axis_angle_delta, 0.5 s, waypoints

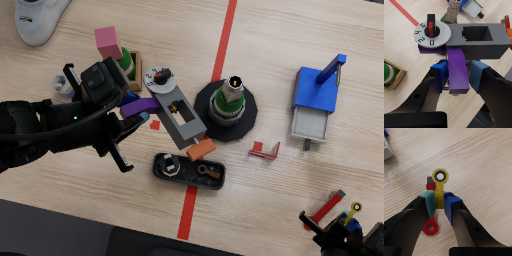R 160 -269 86, 64 -31 -70, -50 -87 -6, 10. L 247 111 272, 42 -57 -71, -72 -68 13, 18. Camera 128 11 821, 19 4 -98, 19 -98 0

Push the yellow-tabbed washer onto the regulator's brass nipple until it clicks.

right position: 5.6 5.5 8.6; rotation: -0.11 -0.34 0.93 34.9; gripper: 0.0
left position: -0.8 -8.1 2.7; rotation: 0.39 0.92 -0.06 9.3; gripper: 0.0
